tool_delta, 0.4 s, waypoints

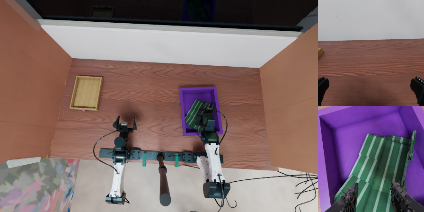R 289 1002 199, 8 75 66, 98 7 -21, 38. L -219 990 178, 7 13 99, 100 3 -7, 96. Camera 1164, 0 97 26, 100 0 0

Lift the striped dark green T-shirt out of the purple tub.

R531508514491470517499
